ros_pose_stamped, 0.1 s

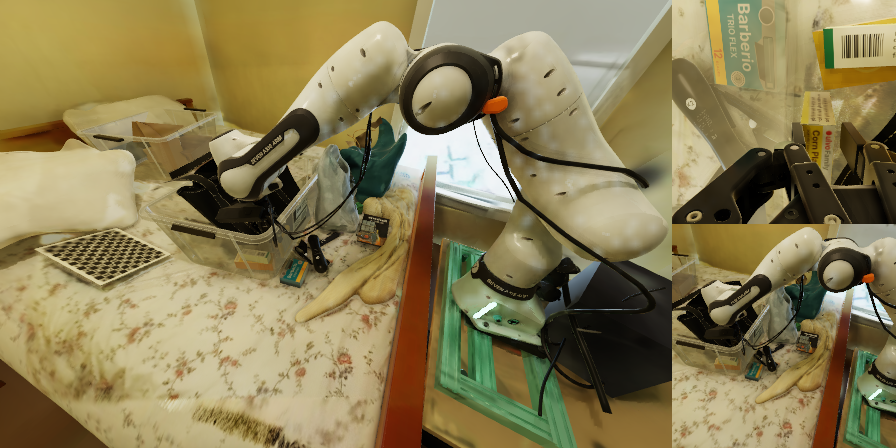R 642 91 94, -26 -10 -96, 94 20 -28, 32. Camera 260 490 596, 30 -72 -63, -90 -44 7
pose: {position: {x: 0.6422, y: 0.0905, z: 0.0941}, orientation: {x: -0.619, y: -0.772, z: 0.124, w: 0.072}}
gripper: {position: 0.0323}

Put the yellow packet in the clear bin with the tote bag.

pose: {position: {x: 0.6387, y: 0.0945, z: 0.0947}, orientation: {x: -0.616, y: -0.776, z: 0.113, w: 0.074}}
gripper: {position: 0.0395}
